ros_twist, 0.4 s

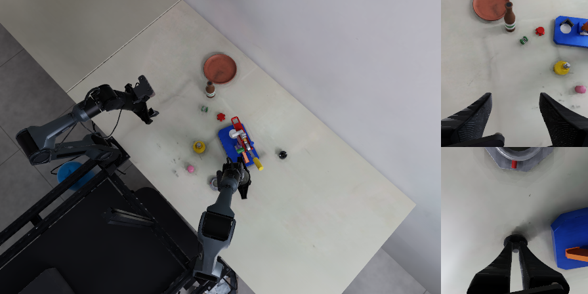R 331 -157 28, 20 -17 -96, 62 78 0, 9. L 237 262 223, 46 -10 -88, -21 -98 0, 65. Camera 105 -255 1337, 18 20 -96, 73 -68 0

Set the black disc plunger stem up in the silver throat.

right_twist: {linear: {x: 0.002, y: 0.000, z: 0.037}, angular: {x: 0.00, y: 0.00, z: 0.00}}
right_gripper: {position: 0.000}
left_twist: {linear: {x: 0.000, y: 0.000, z: 0.000}, angular: {x: 0.00, y: 0.00, z: 0.00}}
left_gripper: {position: 0.065}
